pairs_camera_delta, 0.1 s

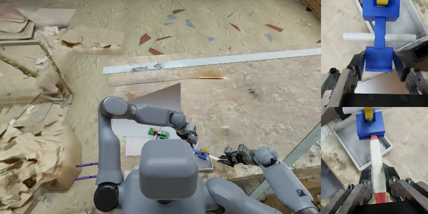R 355 321 1069, -47 30 83, 45 -73 52, 20. L 193 268 1127, 37 68 63, -44 72 -53, 46. Camera 1141, 2 -57 -82

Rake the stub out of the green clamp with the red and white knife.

R: position x=-10 y=+13 z=-9 rotation rx=-0.2 ry=-0.7 rz=-0.2 grip=-20 | L: position x=+1 y=-2 z=+2 rotation rx=+0.3 ry=-0.1 rz=-0.2 grip=-46
